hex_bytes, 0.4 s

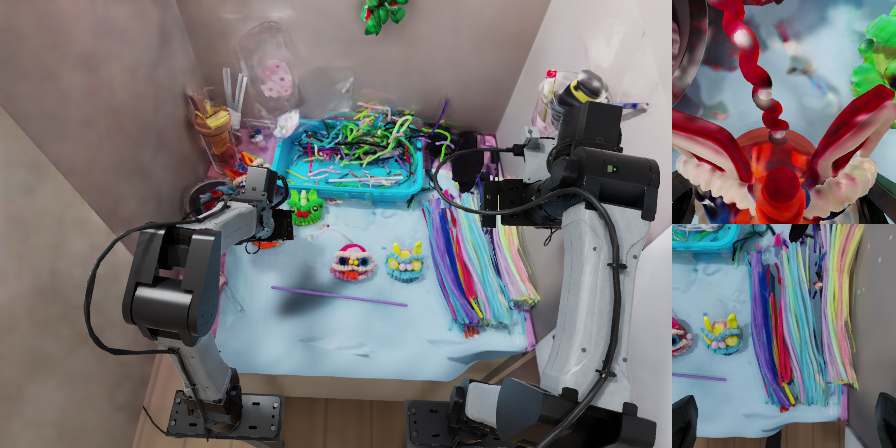R 277 546 371, 0 89 46, 100 1 -3, 97. L -172 817 504, -6 90 42, 99 1 11, 84. Camera 860, -1 84 54, 100 1 0

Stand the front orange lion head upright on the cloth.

8008008008008008000005FB72E6DF7848058FF2EC
